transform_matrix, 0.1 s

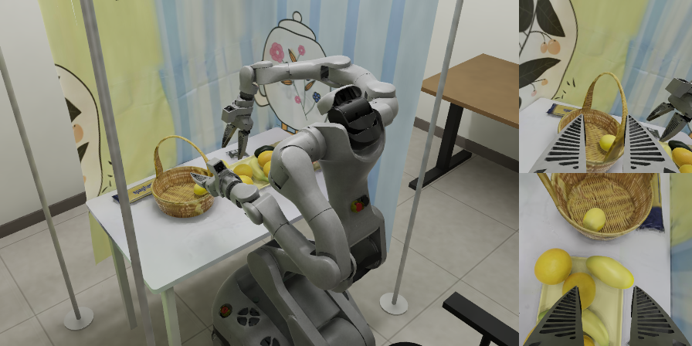R 591 -37 130, 9 25 -96, 99 7 11, 90. L 410 226 244, 97 -12 -22, -6 -96 29, 69. Camera -853 1010 1237, 64 -53 -56, -64 -77 0
right matrix: -0.095 0.991 0.092 0.591 0.967 0.070 0.246 -0.037 0.237 0.112 -0.965 0.130; gripper: 0.090
left matrix: 0.249 -0.055 0.967 0.410 0.268 -0.956 -0.123 0.226 0.931 0.289 -0.223 0.244; gripper: 0.069

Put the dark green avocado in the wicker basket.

right matrix: -0.213 0.975 0.069 0.611 0.969 0.202 0.143 -0.104 0.125 0.097 -0.987 0.138; gripper: 0.101
left matrix: 0.250 -0.055 0.967 0.410 0.267 -0.956 -0.123 0.226 0.931 0.288 -0.224 0.244; gripper: 0.070
